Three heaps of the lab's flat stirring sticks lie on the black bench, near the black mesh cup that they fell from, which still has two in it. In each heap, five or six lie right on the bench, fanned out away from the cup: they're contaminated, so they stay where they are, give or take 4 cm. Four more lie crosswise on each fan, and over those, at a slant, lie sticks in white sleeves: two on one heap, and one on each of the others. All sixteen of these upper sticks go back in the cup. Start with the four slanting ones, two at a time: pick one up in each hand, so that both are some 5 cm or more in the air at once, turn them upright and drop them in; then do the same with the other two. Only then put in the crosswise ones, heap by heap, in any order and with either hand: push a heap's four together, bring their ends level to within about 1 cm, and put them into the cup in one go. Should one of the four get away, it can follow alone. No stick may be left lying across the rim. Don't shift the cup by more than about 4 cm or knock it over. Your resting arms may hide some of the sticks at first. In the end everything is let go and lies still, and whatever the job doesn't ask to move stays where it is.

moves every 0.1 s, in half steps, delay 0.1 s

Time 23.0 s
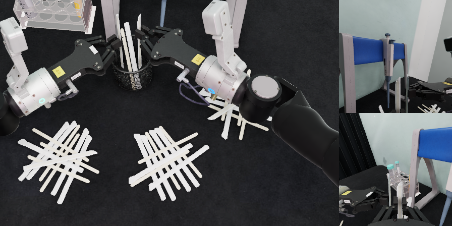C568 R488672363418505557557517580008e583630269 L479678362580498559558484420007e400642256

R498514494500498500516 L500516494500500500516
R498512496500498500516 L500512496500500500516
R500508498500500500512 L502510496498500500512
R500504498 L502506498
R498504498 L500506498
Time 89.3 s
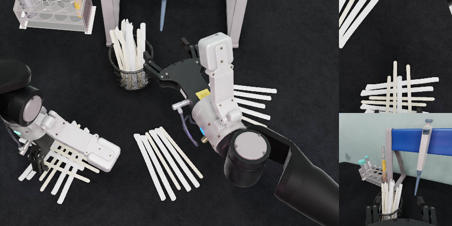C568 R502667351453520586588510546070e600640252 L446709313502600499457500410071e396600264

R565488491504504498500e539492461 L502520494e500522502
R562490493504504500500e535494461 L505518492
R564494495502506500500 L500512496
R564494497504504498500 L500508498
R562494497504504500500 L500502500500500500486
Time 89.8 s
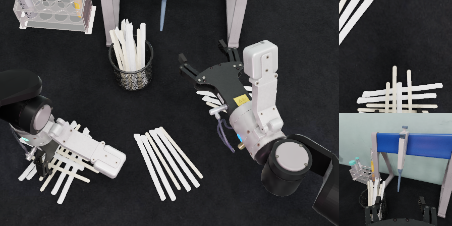C568 R518664349457518588590508543071e609636243 L447713312500600500457500410071e397603265

R562498499504504500500 L500500500498500500486
R558498500502504498500 L500498500500500500477
R560498501502506498500 L500498500500500500484
R558496504504504500500 L500500500500500500470
R556500504504504500500 L498502500500500500478
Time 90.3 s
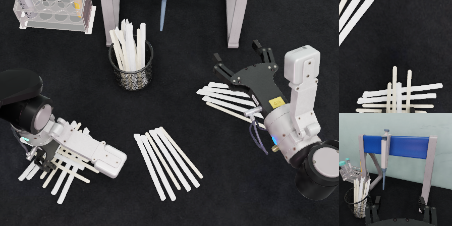C568 R533663349459515590591506540071e616631236 L447713312500600500456500410041e397603265

R559502506504506498500 L498502500500500500487
R556502504504504498500
R554502504504504498500 L498502498500500500511
R555504506502506498500 L498500498500500500511
R551502506502504500500 L492492501498500500508
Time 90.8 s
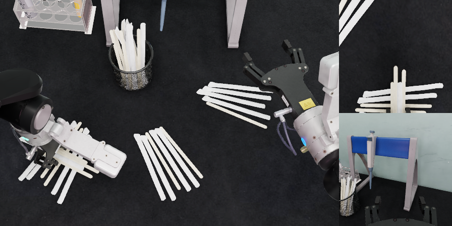C568 R546664350463513592593503537071e619628231 L447713312500600501456500410032e397603265

R551502506504504500500 L486484505
R546502504504506498500 L462486521
R540502505504504498500 L440496533
R526500504 L448500526
R528502504502504498500 L450498526502498500471
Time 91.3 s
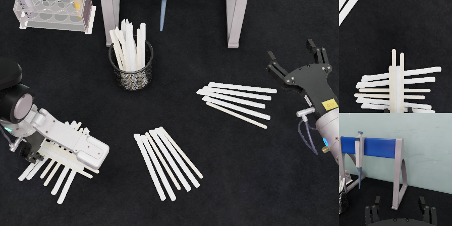C568 R557665351465510593594501535071e621626228 L439712315500600499456499410037e395603263

R528500504 L448498526502498500471
R526500504502504500500 L450498526502496502483
R518500503e499508492 L460500521
R514500501 L465502517e494512494
R512500501 L469504512e494514494
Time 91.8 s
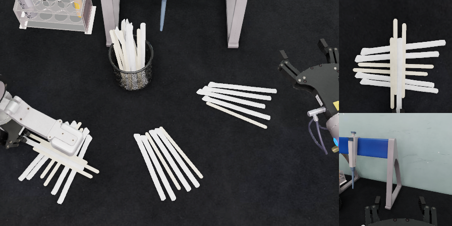C568 R562665351467509594594500533071e621626226 L427712321500600500456500410006e393603262

R510500503502502500500 L479506510
R508500503 L481504510
R506500502 L485502509
R506498502 L487502507
R504498502 L492500505
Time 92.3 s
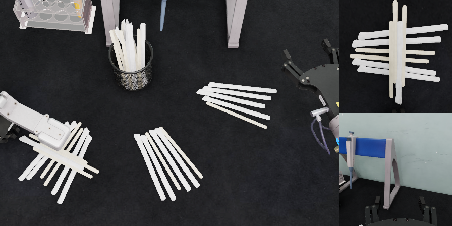C568 R563665351468508594595500532071e621626226 L422713323500600500457500410006e392605261

R504498502 L496506502
R504498502 L498512500
R504498502 L500512500
L502506500
L502504502
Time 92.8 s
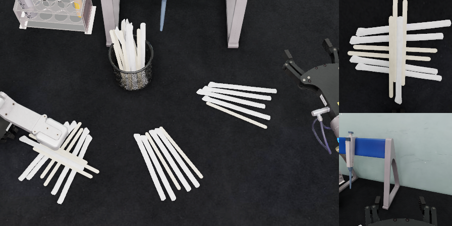C568 R564665352468508594595500532071e621626226 L421714324500600500457500410006e392606261

L502504500
L502504498
L502504498
L502504498
L502504498
L502504498
L506498500
L508494499
L527496492
L545496485
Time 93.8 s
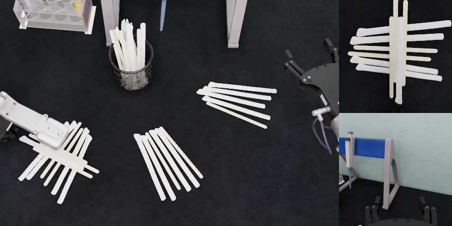C568 R564665352468508594595500532071e621626226 L422714324499600500457500410006e392606262

L553496482
L549498482
L531496490
L525496492
L525496492
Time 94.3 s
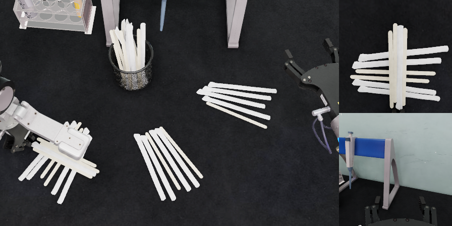C568 R564665352468508594595500532071e621626226 L431714319499600500457500410006e393605262

L520490496
L510484501
L506468504500500498536
L508456499500500498536
L506470504502500500523
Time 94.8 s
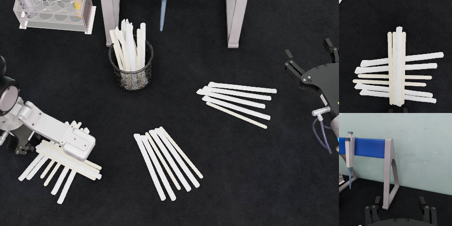C568 R564665352468508594595500532071e621626226 L433711318500600499457499410027e393604262

L504488504502500500505
L502496502
L502496502
L502496502
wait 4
L513500493
L525502488
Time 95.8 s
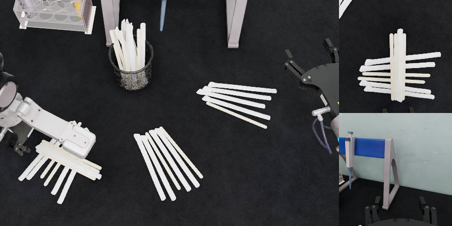C568 R564665352468508594595500532071e621626226 L434708318499600500457500410041e393602262

L545502481
L556502476
L558504471
L552506474
L548506476
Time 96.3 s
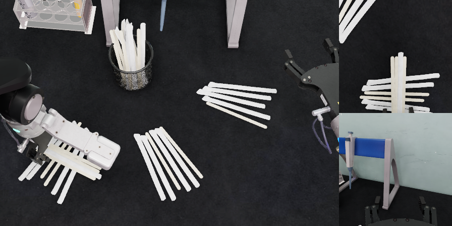C568 R564665352468508594595500532071e621626226 L445708313499600501457500410041e395602264

L546506478498500498500
L541508481
L535510481
L523508486
L519508488
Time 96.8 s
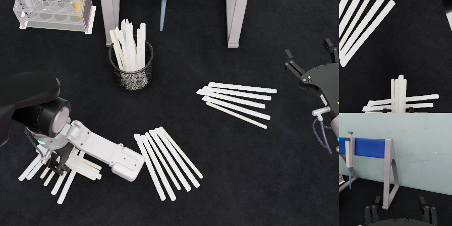C568 R564665352468508594595500532071e621626226 L455709309500600500458500409041e398604267

L519508490
L517508491
L513510493
L513512493
L512512493
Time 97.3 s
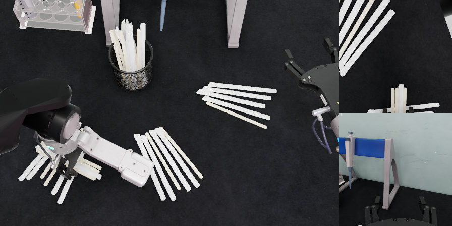C568 R564665352468508594595500532071e621626226 L458711307500600500457500410041e400605268

L510512495
L506512496
L504510498
L502508498
L502506500500498500489
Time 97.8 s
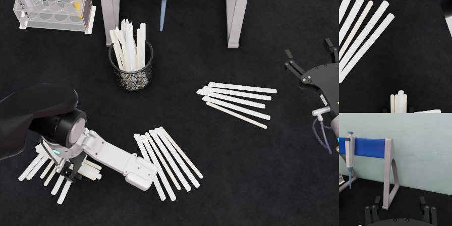C568 R564665352468508594595500532071e621626226 L460713306500600500457500410041e401606269

L502506500500498500489
L502506500500500500493
L500504498
L500502500500500500489
L500502500500500500489
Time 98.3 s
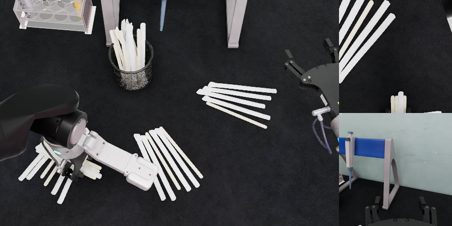C568 R564665352468508594595500532071e621626226 L460714306500600500458500409029e401606269

L500502500500500500493
L500502500500500500495
L500502498500500500495
L500502498500500500495
L500502498500500500505
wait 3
L500478500
L502454502
L508418519504492494500
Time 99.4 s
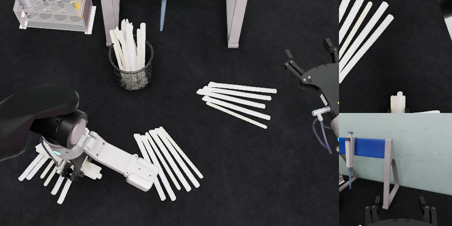C568 R564665352468508594595500532071e621626226 L460712306500600499458499409026e401605268

L512396531507486485500
L515394545510478479500
L516402551510474475500
L518412557510472473500
L519418561512470473500
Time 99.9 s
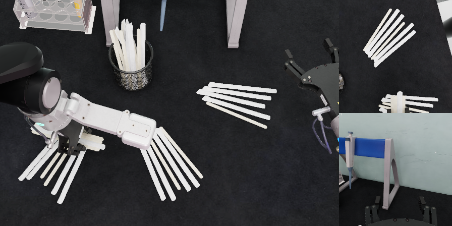C568 R564665352468508594595500532071e621626226 L464689314515599506474510404026e394599263

L521426561512472473500
L521430561512472473500
L519440561510470475500
L519446559508472475500
L521452559510472473500
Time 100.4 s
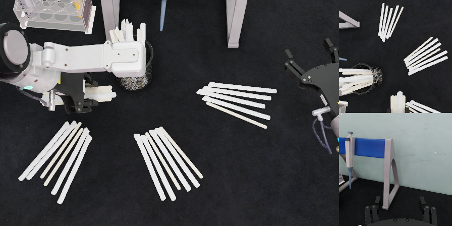C568 R564665352468508594595500532071e621626226 L470671330535591522504522402026e390601259

L519456559510472473500e494532496
L516464553508472473500
L518468553508472473500
L516474549508472473500
L518476549510472473500
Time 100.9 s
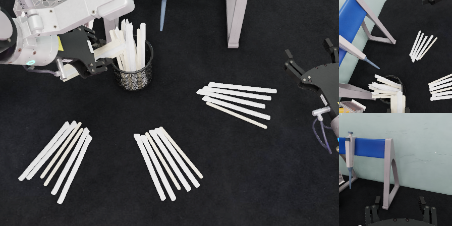C568 R564665352468508594595500532071e621626226 L476661345548578541535526410026e390608259

L517482545508472475500
L517484541508474473500
L519486537508474473500
L517490535508474473500
L520494529510476473500
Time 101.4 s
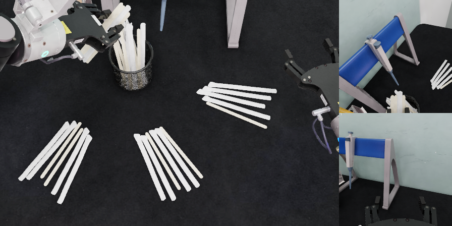C568 R564665352468508594595500532071e621626226 L479656357551561560563521425026e391616259

L516498527508476475500
L511502511503486486500
L511498511505486486500
L509494517506480479500
L513502509505486484500
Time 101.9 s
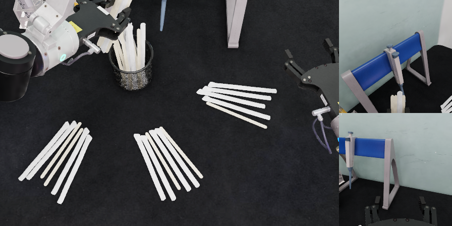C568 R564665352468508594595500532071e621626226 L482655364548547574579513441026e392624259

L511502507505486484500
L509498511507482481500
L509502507505484484500
L508502505506482479500e516540497
L507498508508476475500e522548494
